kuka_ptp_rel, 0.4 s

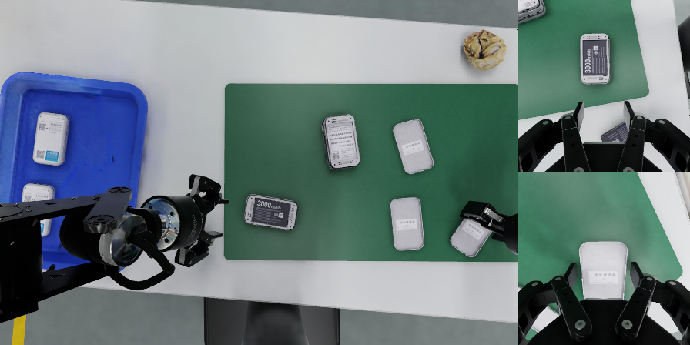R joints 41 -41 -14 56 -36 20 -16, 231 -407 13, 0 0 -100, -54 -84 0, 74. L joints -66 23 26 -92 -46 22 13, 231 104 92, -5 -37 -93, -99 14 -1, 56. Camera 307 31 695, 1 1 -100, 4 -100 -1

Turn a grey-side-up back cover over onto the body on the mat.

R: PTP_REL {A1 0.02, A2 0.13, A3 -0.01, A4 -0.17, A5 0.02, A6 0.06, A7 0.01}
R: GRIP(74.4)
L: GRIP(55.6)
